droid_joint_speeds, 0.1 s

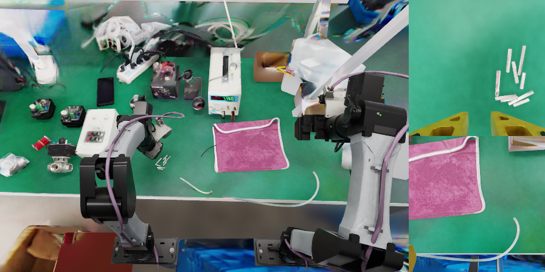R joints -13 78 98 -84 -6 -11, 277 -275 308, 46 0 -89, -1 -100 -1, 94. L joints 1 97 65 -50 0 35, 328 235 71, 15 0 -99, -55 -83 -8, 16. Camera -86 35 887, 51 1 -86, 1 -100 0

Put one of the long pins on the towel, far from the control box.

[0.00, 0.00, 0.00, 0.00, 0.00, 0.00, 0.00, -0.01, 0.08, 0.01, 0.02, -0.02, 0.02, 0.83]
